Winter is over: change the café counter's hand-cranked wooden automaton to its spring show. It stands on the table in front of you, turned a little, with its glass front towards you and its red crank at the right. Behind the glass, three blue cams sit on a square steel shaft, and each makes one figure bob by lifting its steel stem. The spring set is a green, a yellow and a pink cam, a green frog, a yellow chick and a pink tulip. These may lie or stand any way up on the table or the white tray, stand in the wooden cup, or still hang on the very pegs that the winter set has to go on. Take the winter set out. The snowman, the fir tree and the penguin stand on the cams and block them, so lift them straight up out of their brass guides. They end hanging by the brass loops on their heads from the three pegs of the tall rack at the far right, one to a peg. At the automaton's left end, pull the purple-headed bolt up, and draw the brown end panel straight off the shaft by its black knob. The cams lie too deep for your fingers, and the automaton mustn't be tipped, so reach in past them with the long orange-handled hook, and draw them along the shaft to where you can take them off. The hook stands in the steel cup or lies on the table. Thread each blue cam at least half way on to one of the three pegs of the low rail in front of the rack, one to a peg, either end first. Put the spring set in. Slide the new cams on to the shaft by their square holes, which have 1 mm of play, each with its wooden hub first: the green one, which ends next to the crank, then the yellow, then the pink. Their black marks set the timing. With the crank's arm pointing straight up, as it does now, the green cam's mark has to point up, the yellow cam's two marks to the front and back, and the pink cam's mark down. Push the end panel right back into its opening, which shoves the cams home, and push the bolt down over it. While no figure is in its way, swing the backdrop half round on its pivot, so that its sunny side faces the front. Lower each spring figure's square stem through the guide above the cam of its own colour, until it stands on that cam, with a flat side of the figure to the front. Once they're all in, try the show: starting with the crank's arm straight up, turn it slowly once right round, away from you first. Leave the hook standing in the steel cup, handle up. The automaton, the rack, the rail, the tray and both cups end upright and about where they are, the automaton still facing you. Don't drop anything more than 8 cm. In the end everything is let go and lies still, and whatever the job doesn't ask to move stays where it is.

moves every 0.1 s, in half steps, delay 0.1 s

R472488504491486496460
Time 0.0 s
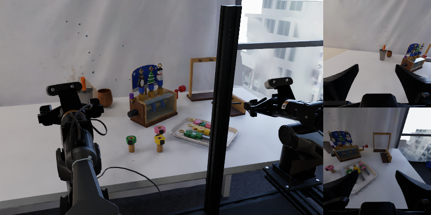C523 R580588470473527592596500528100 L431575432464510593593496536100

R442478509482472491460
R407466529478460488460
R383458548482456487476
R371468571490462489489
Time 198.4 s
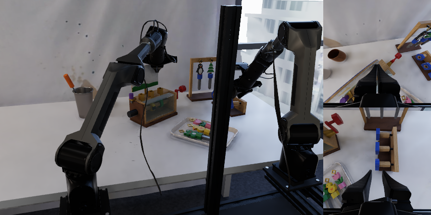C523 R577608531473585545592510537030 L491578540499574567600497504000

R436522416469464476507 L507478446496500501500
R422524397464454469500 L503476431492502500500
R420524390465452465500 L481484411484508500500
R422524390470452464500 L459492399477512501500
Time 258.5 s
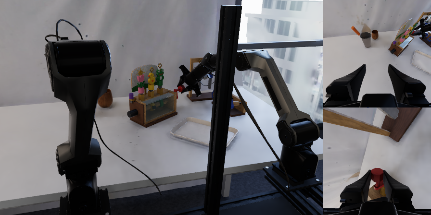C523 R520610565452571552550571450030 L435572463500564577600497503060

R500500500500500500516
R500500500500500500513
R504500501
R509500504
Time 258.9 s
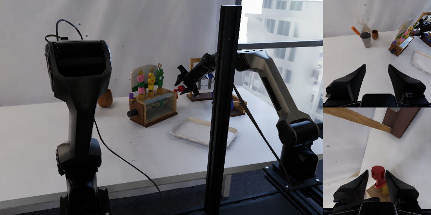C523 R517610564451571551549571449045 L435572463500564577600497503060

R511500505
R509500504
R523482491
R534466478
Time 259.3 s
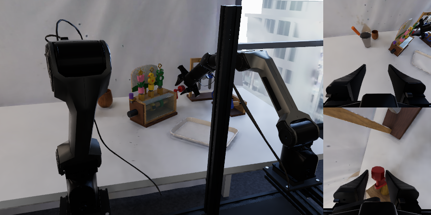C523 R518610565452571551550570450045 L435572463500564577600497503060

R542448465
R542428461
R546420454
R548418448
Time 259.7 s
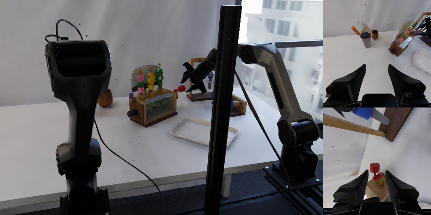C523 R525604559453572551551569449045 L435572463500564577600497503060

R532440462
R515464481
R500484492
R498494493
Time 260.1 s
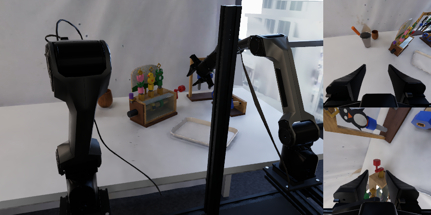C523 R531595555452571552551570450045 L435572463500564577600497503060

R498492493
R497492495
R497492497
R497492497
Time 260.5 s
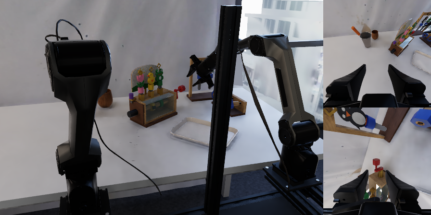C523 R531595554452571551550570450045 L435572463500564577600497503060

R499494498
hold
hold
hold
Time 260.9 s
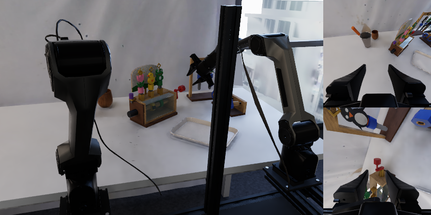C523 R531594554452571552550571450045 L435572463500564577600497503060

hold
hold
hold
hold
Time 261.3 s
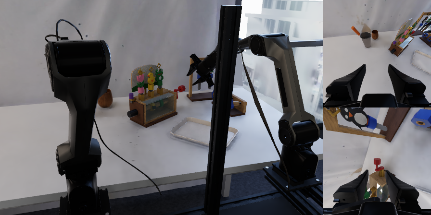C523 R531594554452571552550571450045 L435572463500564577600497503060

hold
hold
hold
hold
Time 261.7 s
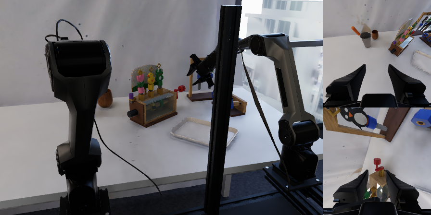C523 R531594554452571552550571450045 L435572463500564577600497503060

hold
hold
hold
hold
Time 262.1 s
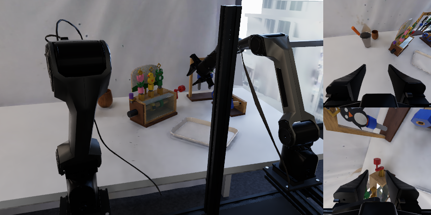C523 R531594554452571552550571450045 L435572463500564577600497503060

done
